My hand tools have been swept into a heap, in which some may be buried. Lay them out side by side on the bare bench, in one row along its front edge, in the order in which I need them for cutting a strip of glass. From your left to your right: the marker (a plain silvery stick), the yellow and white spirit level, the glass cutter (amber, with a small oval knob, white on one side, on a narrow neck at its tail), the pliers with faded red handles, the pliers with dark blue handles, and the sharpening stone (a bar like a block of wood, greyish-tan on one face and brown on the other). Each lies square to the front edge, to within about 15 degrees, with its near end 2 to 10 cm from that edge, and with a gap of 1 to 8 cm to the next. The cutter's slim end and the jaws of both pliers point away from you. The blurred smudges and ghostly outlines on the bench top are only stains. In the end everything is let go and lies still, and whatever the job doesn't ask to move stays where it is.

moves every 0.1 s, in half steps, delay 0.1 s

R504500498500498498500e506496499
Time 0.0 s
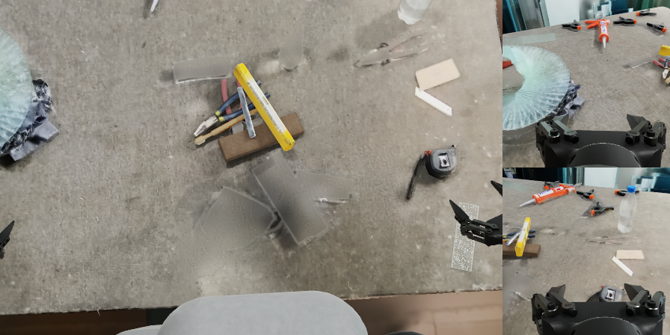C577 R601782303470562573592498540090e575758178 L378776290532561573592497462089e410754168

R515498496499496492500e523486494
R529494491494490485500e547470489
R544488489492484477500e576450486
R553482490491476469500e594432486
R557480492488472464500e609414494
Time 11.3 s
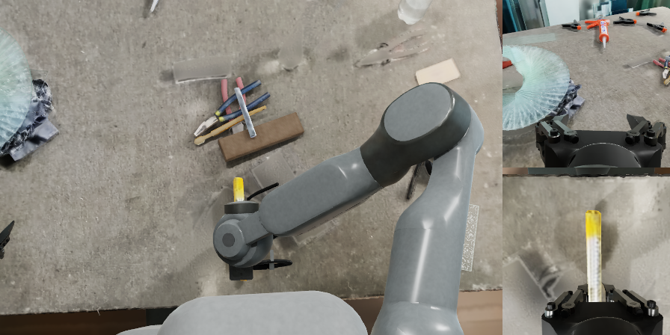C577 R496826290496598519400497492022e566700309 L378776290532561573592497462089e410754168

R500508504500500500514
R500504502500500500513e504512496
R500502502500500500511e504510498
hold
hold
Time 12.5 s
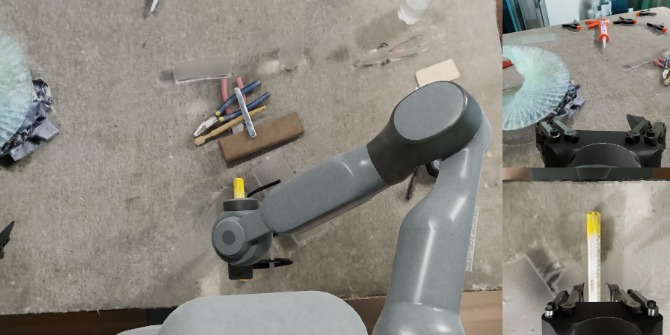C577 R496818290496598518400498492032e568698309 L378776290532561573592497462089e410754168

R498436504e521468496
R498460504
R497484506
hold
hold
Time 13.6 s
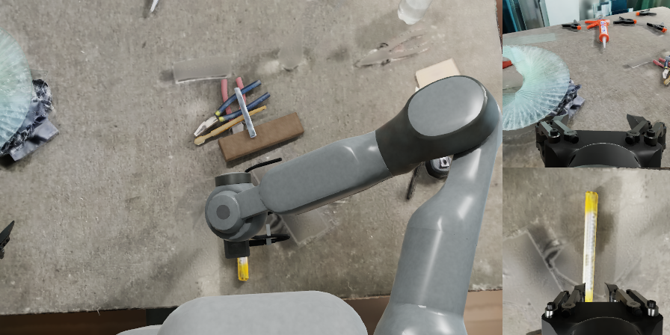C577 R493812301495598517401498485030e570691309 L378776290532561573592497462089e410754168

R495520620498488498500e488486503
R500514625496488498500e488484503
R510508626494490495500e486484502
R517500621492492497500e485484504
R522492613492492499500e488484503
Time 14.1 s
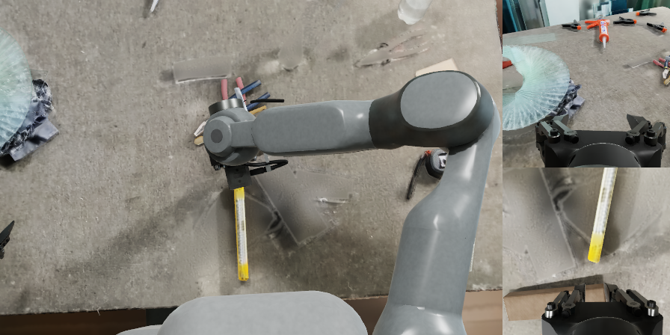C577 R493817328496599510404499472030e567688310 L378776290532561573592497462089e410754168

R527484602492494497500e488484503
R527480587494496497500e488486503
R520480571494498499500e490488501
R519482550496498500500e494492501
R512488534e498494500
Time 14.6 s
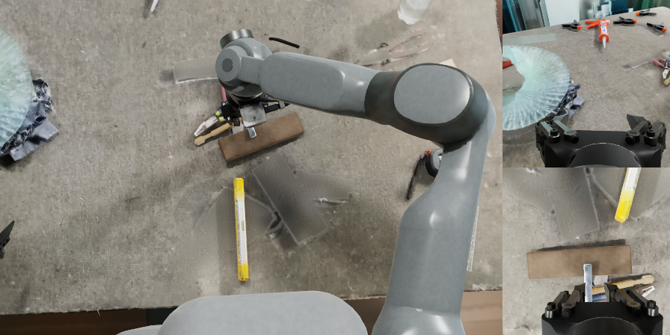C577 R498813348497600501406497467030e565685310 L378776290532561573592497462089e410754168

R504494515e498496500
R502498504
hold
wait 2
R500526502498500500500
R498554500498502500500
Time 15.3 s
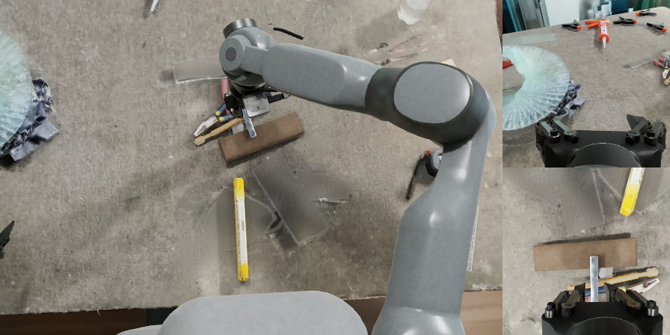C577 R499813351497600501406497467030e564685310 L378776290532561573592497462089e410754168

R503560494
R501548490
R500528498
R500520498
R500510498500500500469
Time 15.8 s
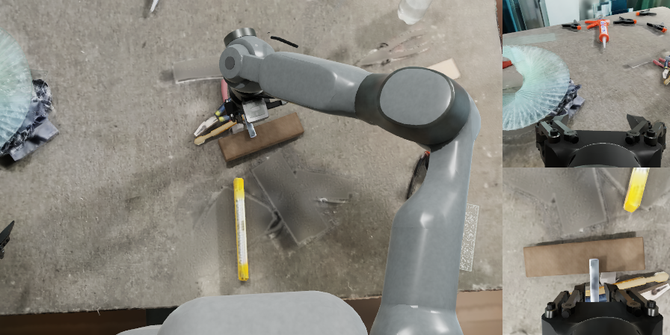C577 R499822351497600501405497468030e562691311 L378776290532561573592497462089e410754168

R502506498500500500469
R502504498500500500480
R502504498500500500485
R502504498498500500485
R502504498498500500485
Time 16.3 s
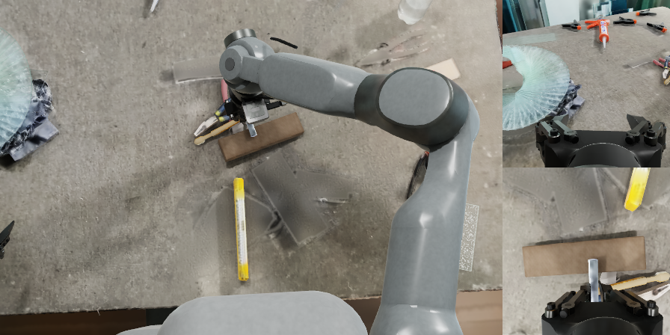C577 R499823351497600501405497468015e562691311 L378776290532561573592497462089e410754168

R500468498
R500434498
R497410508
R499406512e513428493
R499406508e511428491
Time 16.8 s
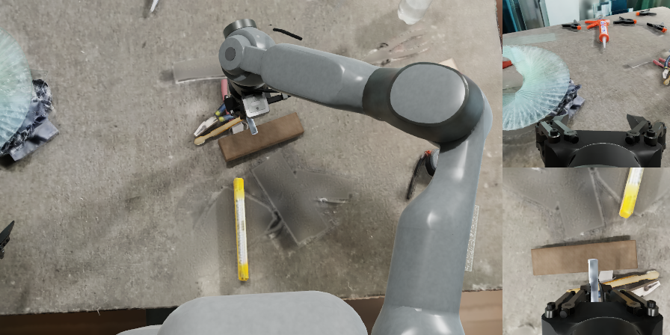C577 R499812349497600499405497468016e564685310 L378776290532561573592497462089e410754168

R501406510
R501442508
R499476508
R500496502
hold
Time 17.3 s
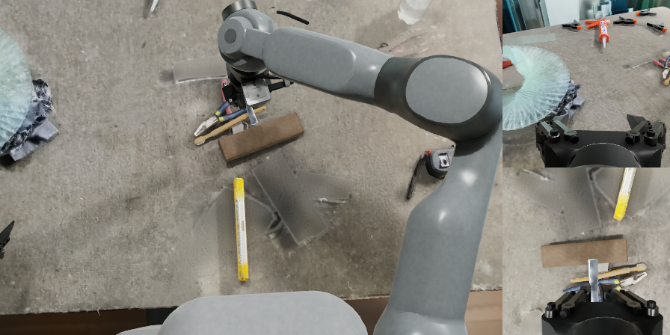C577 R499798350497600500405497468016e566675309 L378776290532561573592497462089e410754168

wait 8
R498504496e502502500
R492514485502500500490e500508502
R483530470504502498490e498518504
R478548447504502496490e493530507
R470558428504500496490e489540509
R464562409504500496490e487548509
R459560395504502496490e485554508
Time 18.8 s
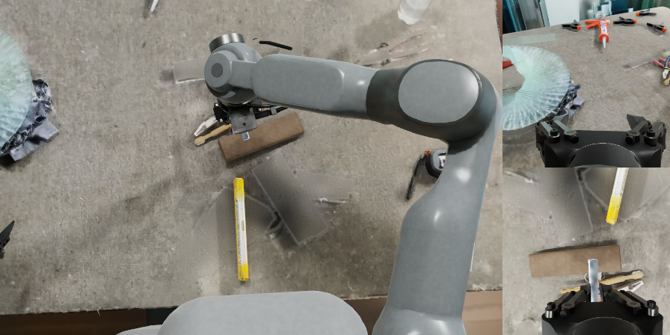C577 R494808340500600508404502471016e564682310 L378776290532561573592497462089e410754168

R457556381502502498490e483558506
R458548371502504500490e483560504
R463540363502506502490e486562502
R466530355502506504490e484562500
R470518354499508506490e484562498
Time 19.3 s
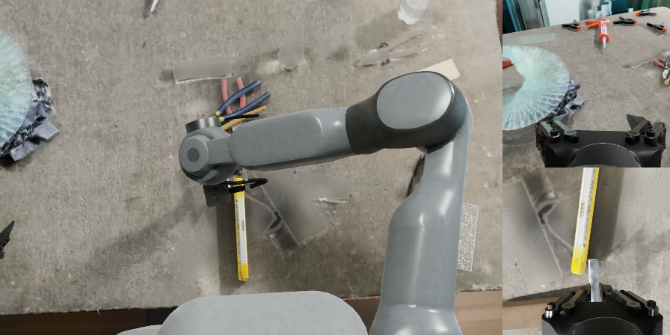C577 R486817315501599514402504478016e560694311 L378776290532561573592497462089e410754168

R476508354497508506490e484560496
R481500363495508506490e485558494
R486494372493508505490e487552492
R490490390493510505490e489546493
R494490409493508505490e491538493
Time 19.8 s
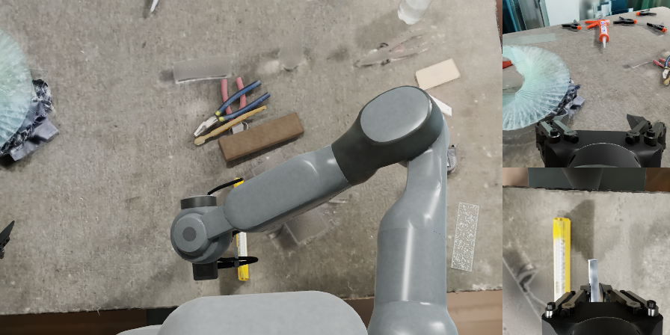C577 R482817285498599513401500489016e557706310 L378776290532561573592497462089e410754168

R496490429495504506490e495528493
R499494456498502504490e496518496
R498498478e496510498
R499500492
R499500494
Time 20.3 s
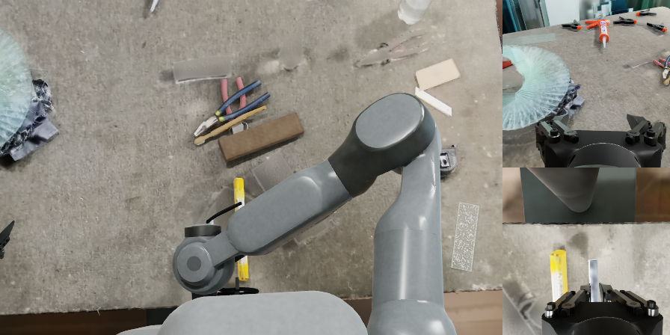C577 R481816273496599511400497492016e556711309 L378776290532561573592497462089e410754168

R499500494
R500500496
hold
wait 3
R500530500
R500558498
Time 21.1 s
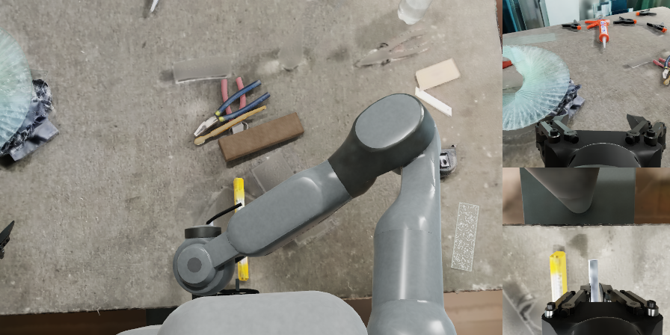C577 R481816273495599511400496492016e556712309 L378776290532561573592497462089e410754168

R507574495
R505574494
R504552496
R504528496
R500510500498500498514
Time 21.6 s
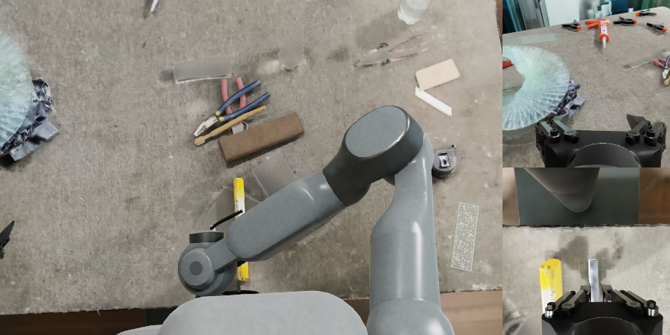C577 R481831272496599511400497493016e555720307 L378776290532561573592497462089e410754168

R500504500498500498513e505514494
R498500502500500500511e505512494
hold
hold
hold
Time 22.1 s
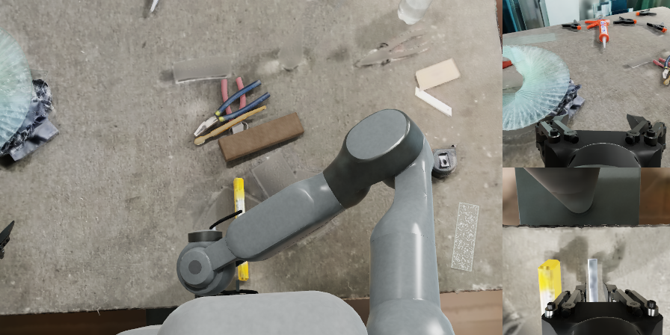C577 R481831272496599510400497492027e555721306 L378776290532561573592497462089e410754168

hold
R500484500
R500470500
R498452504502500500540
R499442506502500500540
R497436506500500502529
R497436506502500502510
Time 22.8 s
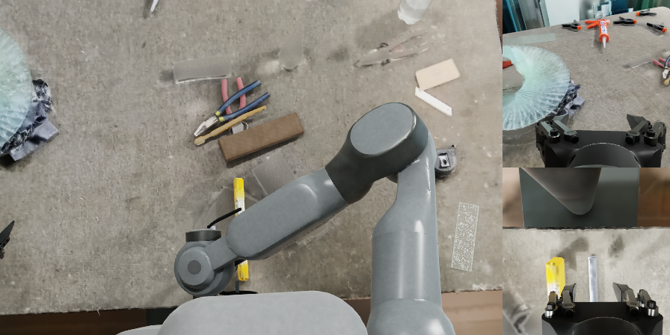C577 R482820271497599510400497492066e556717308 L378776290532561573592497462089e410754168

R497462506
R498486504
hold
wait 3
R500502516498508498500e506500499
R504508559496530498500e527500497
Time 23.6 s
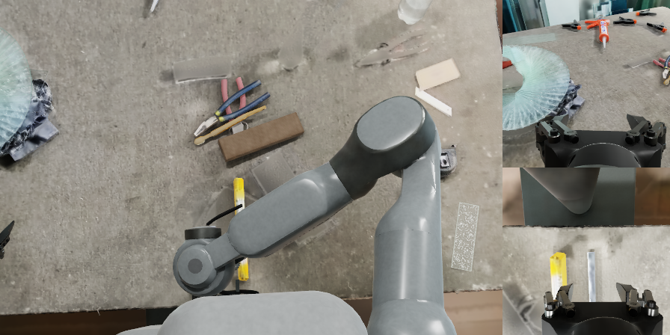C577 R481816272496599510400497493067e558713308 L378776290532561573592497462089e410754168

R509514616494556499500e555500490
R526516666492580501500e580502483
R548512701489596505500e595500476
R575504718489604509500e600498469
R599496716491602509500e596498464
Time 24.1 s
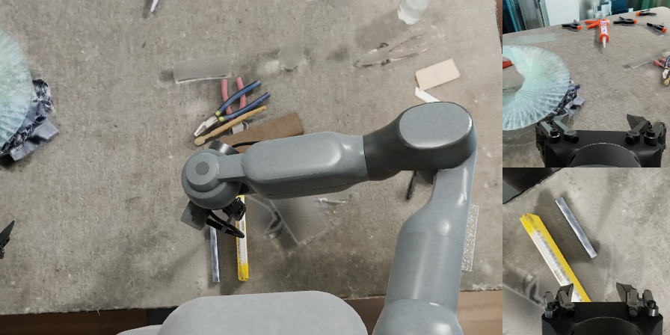C577 R487818304498600502414498551067e572713305 L378776290532561573592497462089e410754168

R611492693491592511500e582498465
R604490650495574511500e566498469
R578492595497548506500e543498479
R536500536498520502500e517500490
R509504507
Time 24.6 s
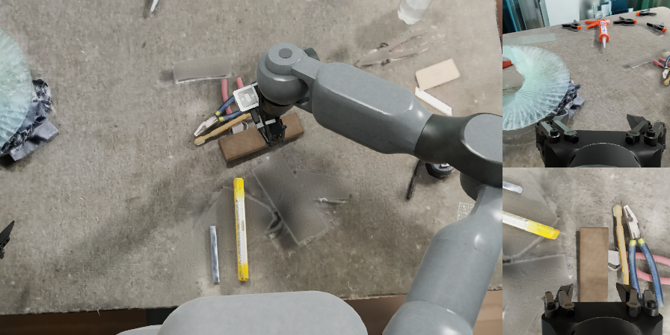C577 R507815340491600500460497592067e588712298 L378776290532561573592497462089e410754168

R500504498
hold
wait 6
R498530498
R496560498
R499552492
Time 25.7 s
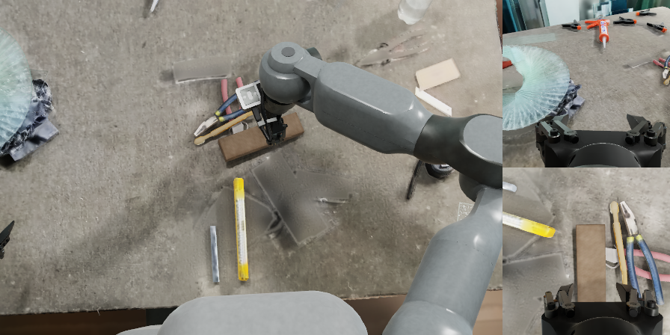C577 R507820341490600500461496592067e588714298 L378776290532561573592497462089e410754168

R497542492
R494540499
R498532496
R500520496
R498512500
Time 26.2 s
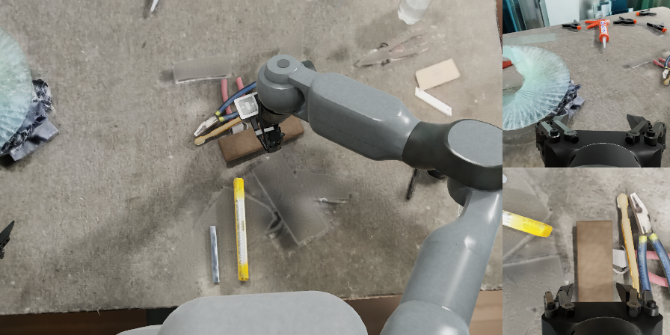C577 R506828339491600499461497592067e585719298 L378776290532561573592497462089e410754168

R500508500500500500460
R500504500500500500460
R502500502500500500460
R502500500500500498460
R502500500500500498460
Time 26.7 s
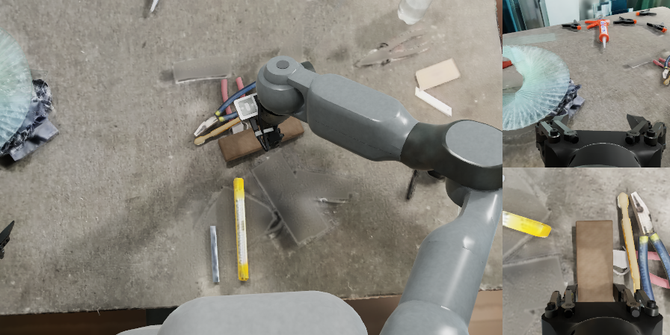C577 R506830339490600499461497592051e585719298 L378776290532561573592497462089e410754168

R500500502502500500460
R500470502
R500440500
R497446506
R494470513
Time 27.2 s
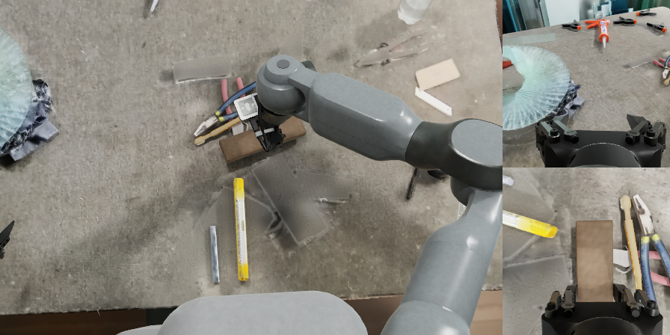C577 R507825338491600499461498592051e586717298 L378776290532561573592497462089e410754168

R497490506
R498492504
R498492504
R498492504
R496492504
R496494504
R498498502
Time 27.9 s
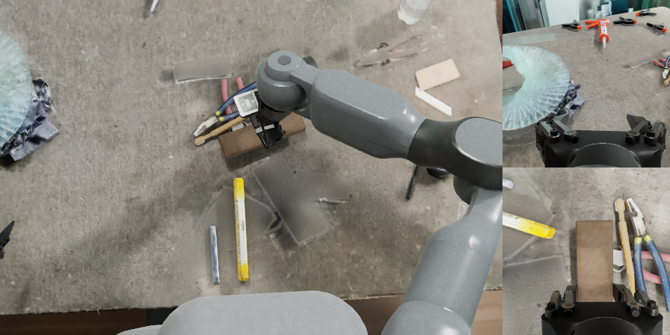C577 R506822339491600500462497592051e587716298 L378776290532561573592497462089e410754168

hold
hold
R504500500500496500490e502500498
R520506500504490500490e515500492
R542512499508484501490e537502478
R567520491510476499490e556504464
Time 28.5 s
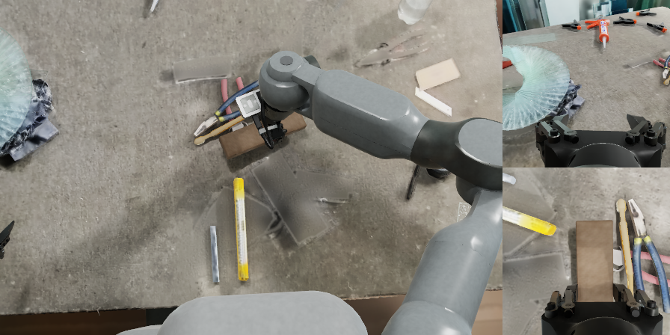C577 R508822340490599502456494590051e589716296 L378776290532561573592497462089e410754168

R583524479512468499490e570504449
R594522468514460500490e581498437
R604520453512456497490e589494425
R610516438510452497490e590488413
R609512422509450495490e589480405
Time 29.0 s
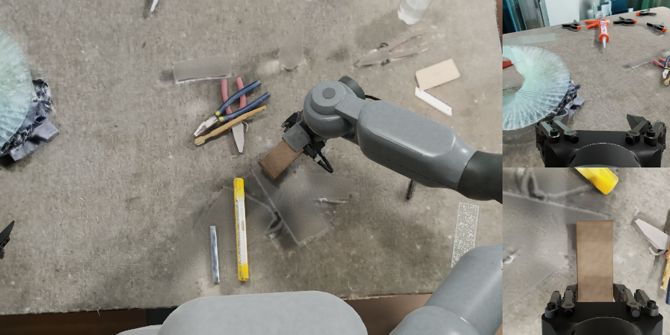C577 R528826335488599510427484566051e606715283 L378776290532561573592497462089e410754168

R611506406507448493490e584472399
R608500393503448492490e576466396
R605494385499450490490e566460395
R599490386497454490490e555456401
R589486389495458489490e544456408
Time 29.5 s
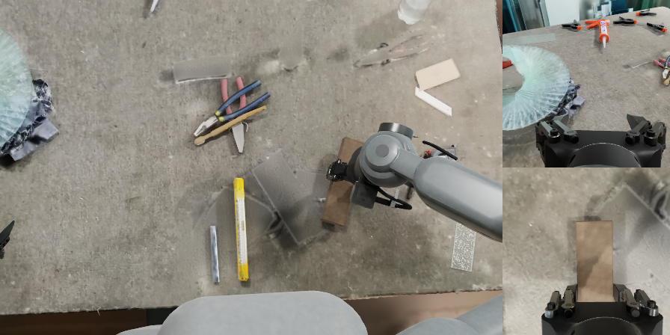C577 R554826313489599509403488522051e625708260 L378776290532561573592497462089e410754168

R580486396493464487490e533458421
R566486411493470489490e523464434
R548488431493478493490e515472451
R531494457494488495490e509482471
R514500481e503494488
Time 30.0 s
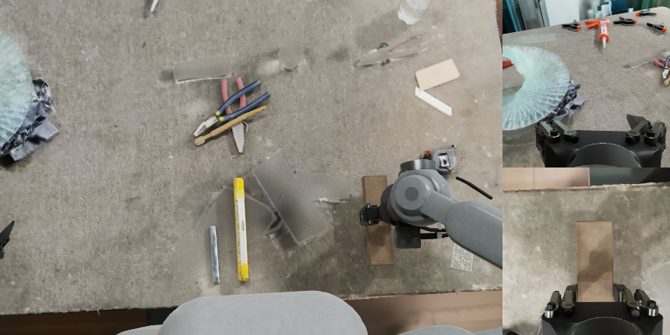C577 R570821293496600502400497493051e632699243 L378776290532561573592497462089e410754168

R503502490
R501502492
R501502492
R503504492
R501504492
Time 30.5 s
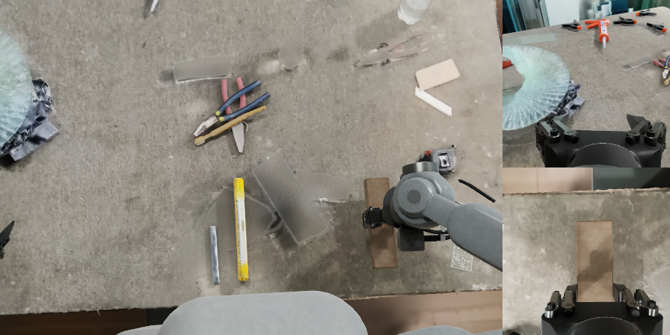C577 R570821292496600502400497493051e632698242 L378776290532561573592497462089e410754168

R500502496
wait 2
R502532498
R502560496
R503552494
R499528494
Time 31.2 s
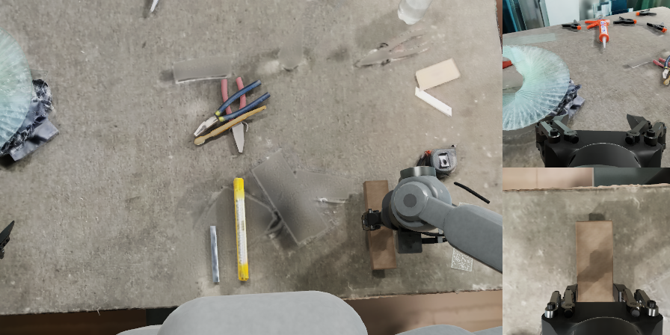C577 R571828291497600502400497493051e631700244 L378776290532561573592497462089e410754168

R498516502
R500510500500500500514
R500504500500500500513
R500500502500500500511
hold
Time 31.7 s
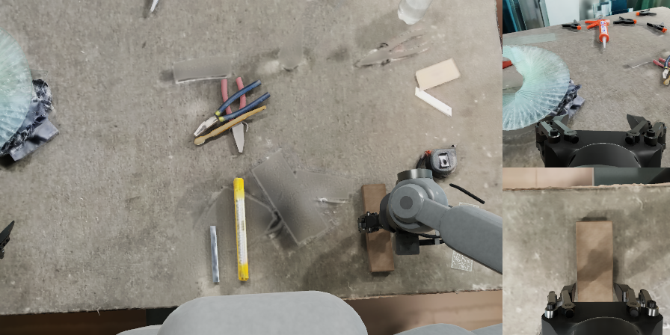C577 R571831291497600502400497493061e631702245 L378776290532561573592497462089e410754168

hold
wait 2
R502476500
R500452500
R499438506502500500467
R501438506502500500467
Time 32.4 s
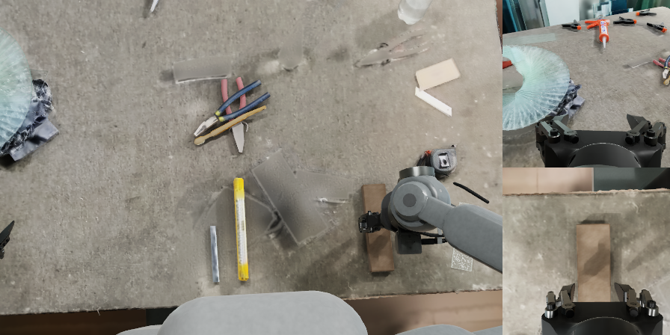C577 R570825290497600501400497493058e631700244 L378776290532561573592497462089e410754168

R501462506502500498476
R502486504502500498493
hold
hold
hold
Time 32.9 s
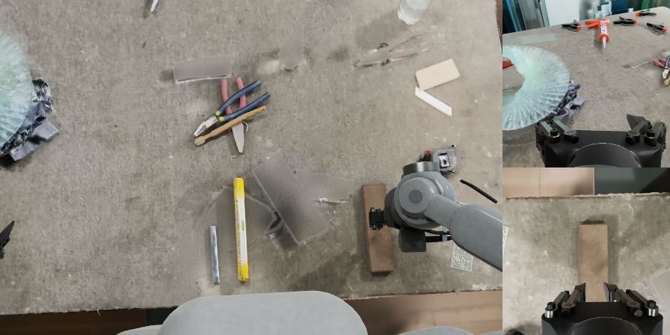C577 R570819291497600502400497493029e632698242 L378776290532561573592497462089e410754168

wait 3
R497500506502500502500e500500500
R489504525506498503500e497504508
R481510548511496505500e496512520
R464514574517492510500e491518531
R451516593521490510500e487522543
R437514614525486513500e482528554
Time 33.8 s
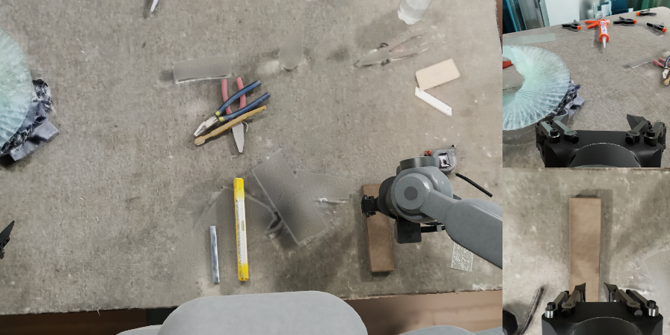C577 R565821303492599512401493488029e631700245 L378776290532561573592497462089e410754168

R422508626529480515500e477528562
R408500637530474517500e472528569
R392494639532468518500e465526577
R380484640534464516500e457524584
R365476626534456516500e450520587
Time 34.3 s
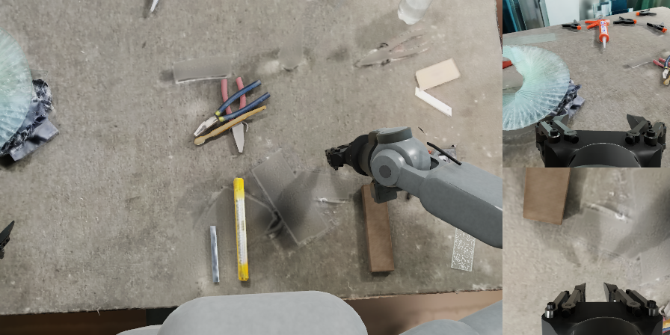C577 R542821337472590534408485463029e624706261 L378776290532561573592497462089e410754168

R355470613535448514500e444514588
R353468592533442510500e438508590
R353468570530438505500e430502589
R360472549528434499500e426496586
R370478530527430495500e421490582
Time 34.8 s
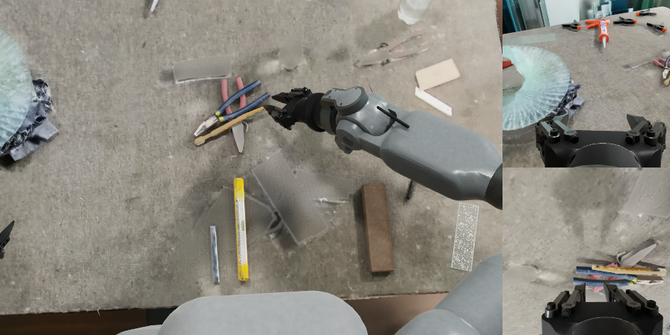C577 R505812361445575536440495420029e610708282 L378776290532561573592497462089e410754168

R388488512521428488500e417484577
R413498502518430480500e416480571
R436504499517434476500e415476563
R460508498515436471500e417472555
R486512502514442465500e418470547
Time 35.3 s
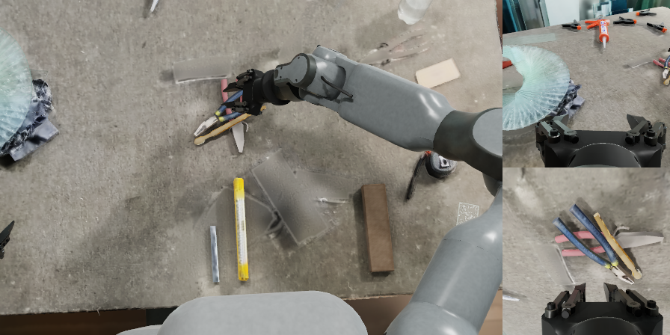C577 R483811361440580511501514401029e591704299 L378776290532561573592497462089e410754168

R503510510512448463500e423468542
R514504516512454465500e428470534
R526500523510462467500e437472525
R529496525507470469500e445476520
R527494525507478473500e454480515
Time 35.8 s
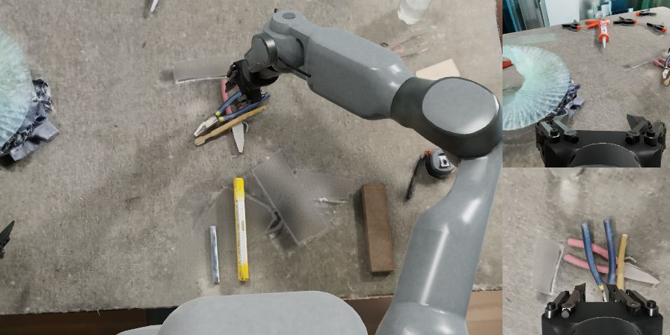C577 R487814362466594498546515413029e574697307 L378776290532561573592497462089e410754168

R520492520506484481500e467484510
R511496513503490488500e481490506
R503498506502496496500e492498503
hold
hold
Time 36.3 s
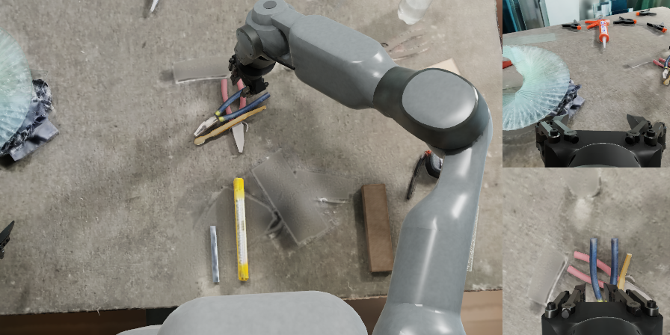C577 R490813365478598499557511418029e568694310 L378776290532561573592497462089e410754168

hold
hold
R496530502
R488558503
R487566492e455522509
R487554491e457510507
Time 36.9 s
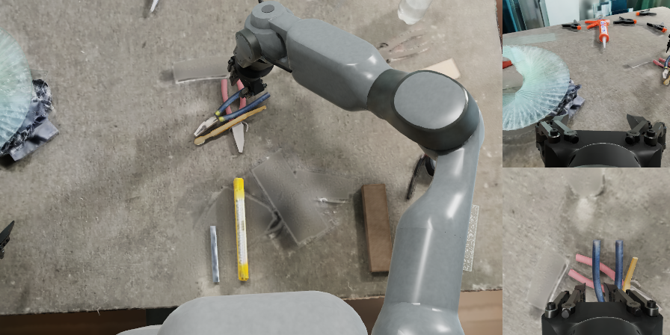C577 R489819366477597499556512418029e565697310 L378776290532561573592497462089e410754168

R494542499
R494528501
R495524493
R496512496498500498470e484500502
R498506498498500498470e488496503
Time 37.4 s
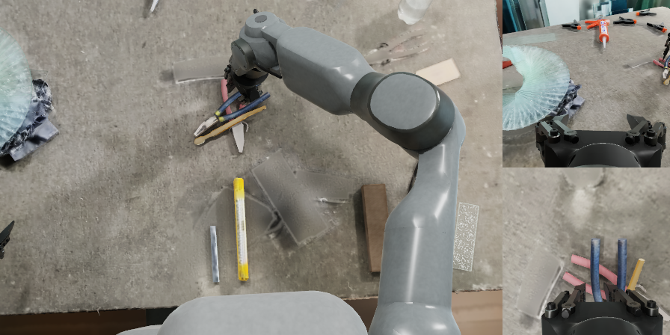C577 R488827366478598499557511418024e560699311 L378776290532561573592497462089e410754168

R498500502500500500481
R498500502500500500483
R498500500500500500483
R498500500500500500483
R498468500
R498434500
